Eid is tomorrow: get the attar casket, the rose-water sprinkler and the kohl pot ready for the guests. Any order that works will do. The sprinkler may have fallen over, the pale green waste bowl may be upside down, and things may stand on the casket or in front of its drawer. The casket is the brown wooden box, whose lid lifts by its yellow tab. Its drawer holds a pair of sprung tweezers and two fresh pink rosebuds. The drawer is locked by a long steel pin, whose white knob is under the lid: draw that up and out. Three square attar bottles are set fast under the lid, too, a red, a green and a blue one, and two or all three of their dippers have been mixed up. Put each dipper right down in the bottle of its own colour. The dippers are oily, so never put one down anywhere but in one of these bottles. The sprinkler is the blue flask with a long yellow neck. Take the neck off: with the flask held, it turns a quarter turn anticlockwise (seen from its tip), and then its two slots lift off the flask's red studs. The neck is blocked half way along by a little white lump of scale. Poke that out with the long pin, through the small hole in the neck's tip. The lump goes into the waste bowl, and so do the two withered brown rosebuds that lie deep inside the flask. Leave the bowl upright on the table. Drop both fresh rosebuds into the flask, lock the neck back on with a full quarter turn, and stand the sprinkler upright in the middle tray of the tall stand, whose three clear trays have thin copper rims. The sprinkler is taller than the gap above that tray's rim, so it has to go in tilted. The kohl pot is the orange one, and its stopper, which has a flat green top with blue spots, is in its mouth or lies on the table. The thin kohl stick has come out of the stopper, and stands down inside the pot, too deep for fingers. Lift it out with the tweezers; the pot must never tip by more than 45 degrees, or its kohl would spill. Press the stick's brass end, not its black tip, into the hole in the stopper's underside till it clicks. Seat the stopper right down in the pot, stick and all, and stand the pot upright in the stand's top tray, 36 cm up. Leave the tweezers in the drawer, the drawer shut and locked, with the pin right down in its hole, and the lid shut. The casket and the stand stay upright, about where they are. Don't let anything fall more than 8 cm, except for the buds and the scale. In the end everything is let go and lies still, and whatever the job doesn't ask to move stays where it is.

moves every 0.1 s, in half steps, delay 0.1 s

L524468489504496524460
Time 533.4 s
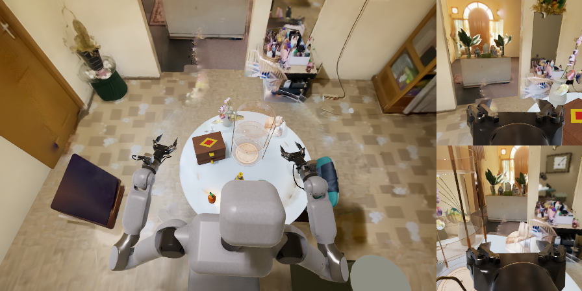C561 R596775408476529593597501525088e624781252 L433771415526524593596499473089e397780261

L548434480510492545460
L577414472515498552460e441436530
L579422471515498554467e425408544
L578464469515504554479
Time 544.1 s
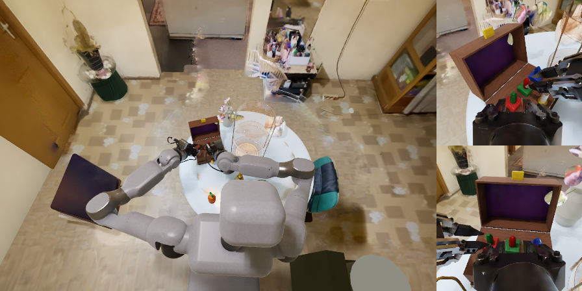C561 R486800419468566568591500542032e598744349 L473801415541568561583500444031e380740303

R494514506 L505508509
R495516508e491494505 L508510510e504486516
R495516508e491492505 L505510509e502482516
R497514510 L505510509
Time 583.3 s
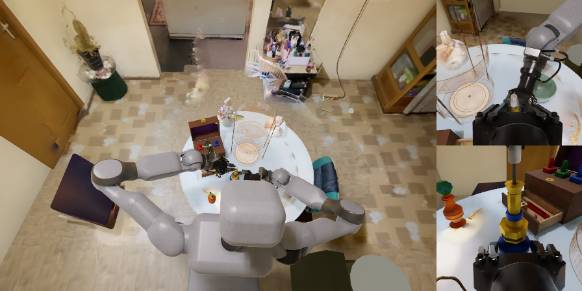C561 R521825372419556517521500598058e642749299 L527782371573566515520500402013e394700326

L503448501
L503448501
L503448501
L503446501
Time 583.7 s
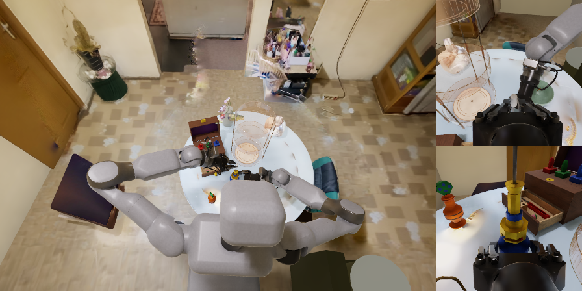C561 R521825372419556517521500598058e642749299 L527773371573566515520500402013e392697323

L503444501
L470470534502480499490
L435498568502462499490
L415528578500454500490
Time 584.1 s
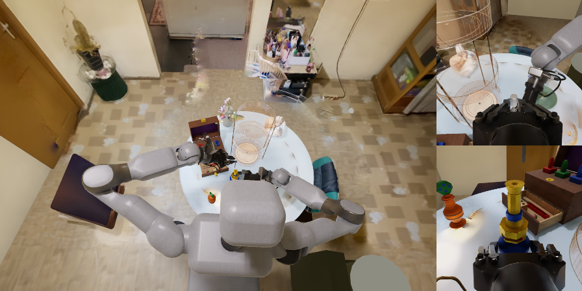C561 R521825372419556517521500598058e642749299 L521767379571566526533501406013e390697319

L415540576498452501490
L416546573497452499490e484516478
L418544574497454499490e489514487
L415546576498452501490
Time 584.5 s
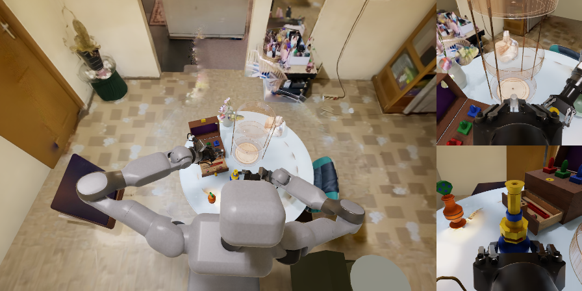C561 R521825372419556517521500598058e642749299 L503775395558566549564501423013e385701314

L416542579500452500490
L439546554498466501490
L463546533498480501490
L486530514497492499490
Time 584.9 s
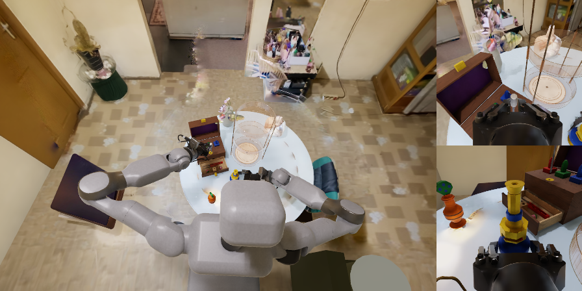C561 R521825372419556517521500598058e642749299 L490783408543565562581501442013e385704314

L496512501
hold
hold
hold
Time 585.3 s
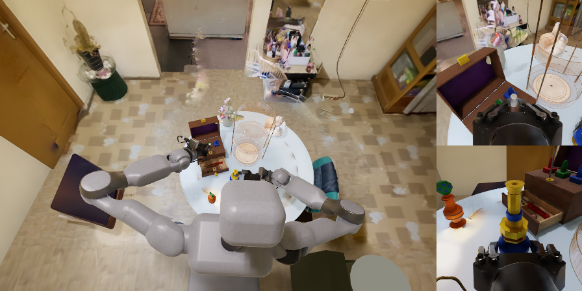C561 R521825372419556517521500598058e642749299 L489785408543566562582500443013e385704315

L502504499
L501512497
L499514498
L499512498
L501508497
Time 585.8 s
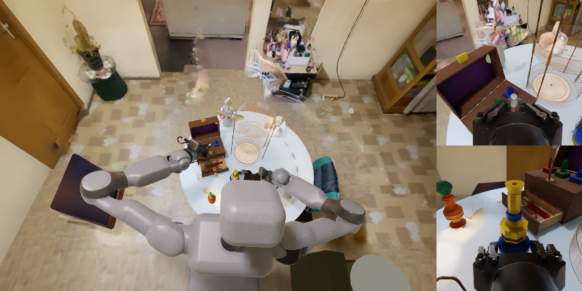C561 R521825372419556517521500598058e642749299 L489787408543566562582500443013e385705316

L501510497
L500512500
L496512501
L496510501
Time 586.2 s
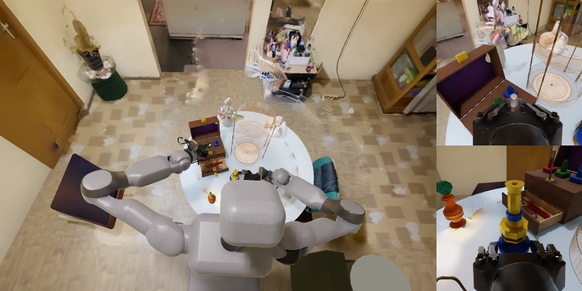C561 R521825372419556517521500598058e642749299 L489788408543566562582500443013e386705316

L498510501
L502512499
L504512499
L502510499
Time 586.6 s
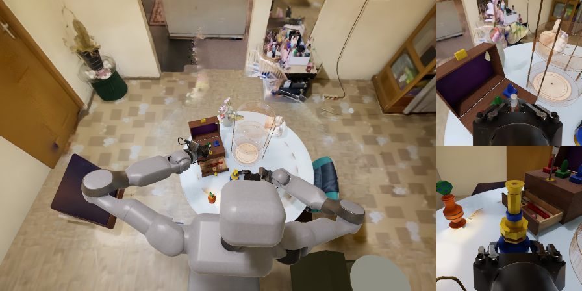C561 R521825372419556517521500598058e642749299 L490790408543566562582500443013e386706317

L501510502
L501508502
L500506500
L500508500
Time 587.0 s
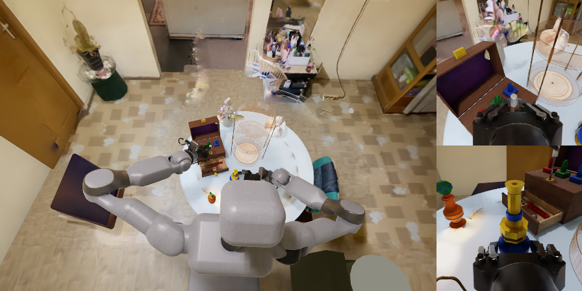C561 R521825372419556517521500598058e642749299 L490791408543566562582500443013e386706318

L500510500
L500500500
L500500500
hold
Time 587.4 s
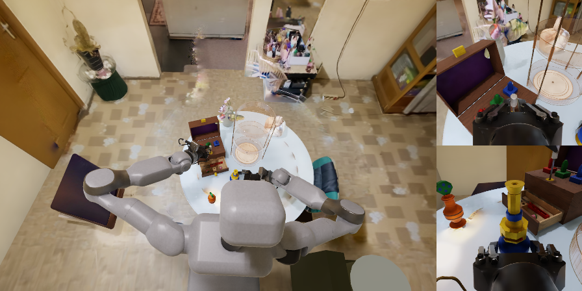C561 R521825372419556517521500598058e642749299 L490792408543566562582500443013e387706318

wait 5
L500512500
L500524500
L499528498
L499518498
L500514500
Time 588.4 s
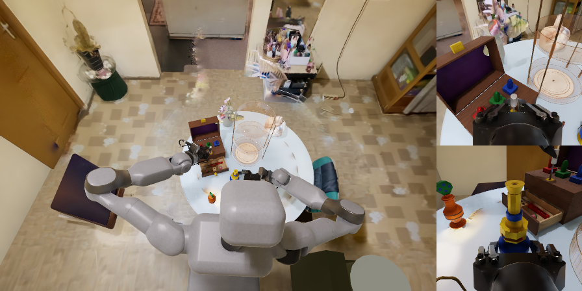C561 R521825372419556517521500598058e642749299 L490795408543566562582500443013e387707319

L498516501
L497518499
L499518498
L499518498
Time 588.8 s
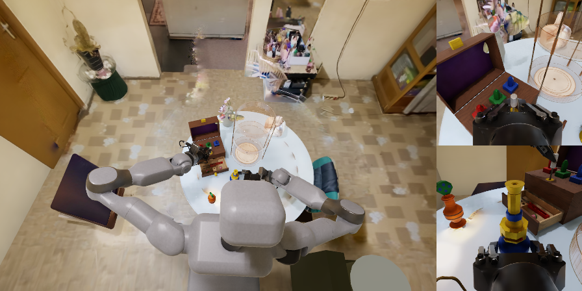C561 R521825372419556517521500598058e642749299 L490798408543566562582500443013e388708320

L499516498
L499508498
L499504498
hold
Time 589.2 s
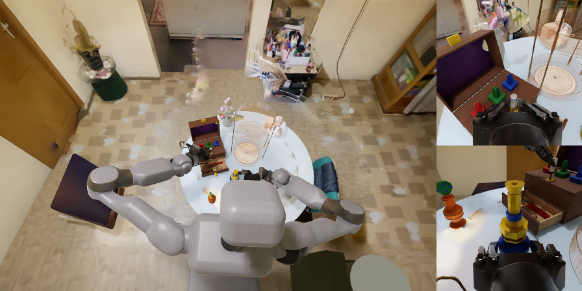C561 R521825372419556517521500598058e642749299 L490800408543566562582500443013e388708321

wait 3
L499502498500500500540
L499502498500500500540
L500500500500500500540
L500498500500500500527
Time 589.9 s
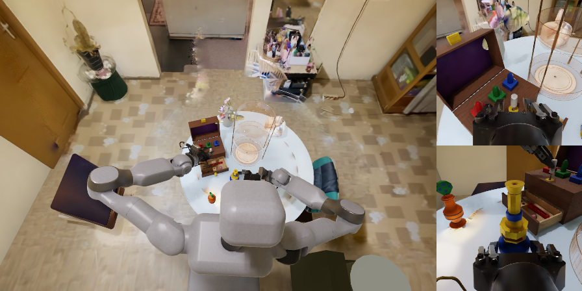C561 R521825372419556517521500598058e642749299 L490800408543566562582500443050e388708321

L500498500500500500513
L500498500500500500506
hold
hold
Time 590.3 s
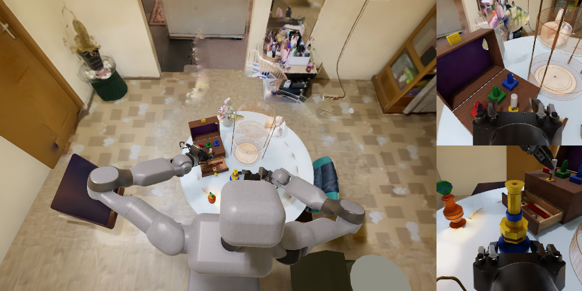C561 R521825372419556517521500598058e642749299 L490800408543566562582500443063e387708319

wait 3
L486478479
L474456458500502500500
L500452453501526497500
L534460458501550497500
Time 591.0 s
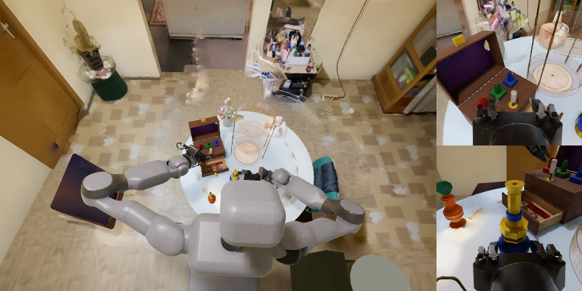C561 R521825372419556517521500598058e642749299 L489794401549566557576499436063e384708314

L535468468502554499500
L533470475502552499500e500500500
L533474475502552499500e507500514
L536472476502554499500
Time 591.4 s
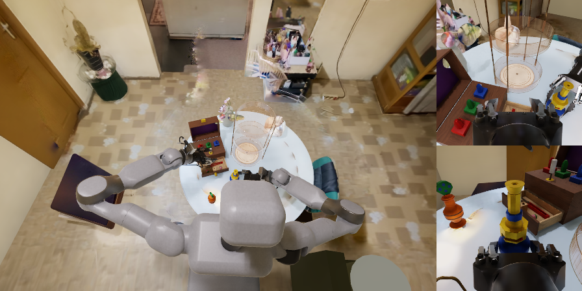C561 R521825372419556517521500598058e642749299 L498788392568565533544499410063e384706312

L537492474502554499500
L537506478504554499500
L537534474502554499500
L537552474500554500500e554522585
